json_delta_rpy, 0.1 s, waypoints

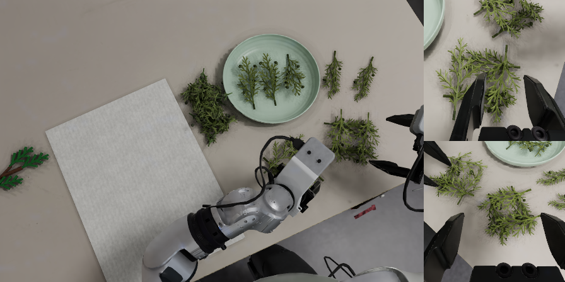R 213 -319 103, 60 55 -58, 68 -74 -1, 82. L 214 -182 61, 26 -66 -70, -93 -37 0, 39. Camera 89 54 926, 27 -11 -96, -36 -93 0

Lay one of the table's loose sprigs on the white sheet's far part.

{"right": {"position": {"x": -0.1, "y": 0.2, "z": -0.3}, "rotation": {"roll": -0.1, "pitch": -0.1, "yaw": 0.0}}, "left": {"position": {"x": 0.1, "y": -2.4, "z": -10.9}, "rotation": {"roll": -0.5, "pitch": 0.8, "yaw": 0.1}, "grip": 0.46}}
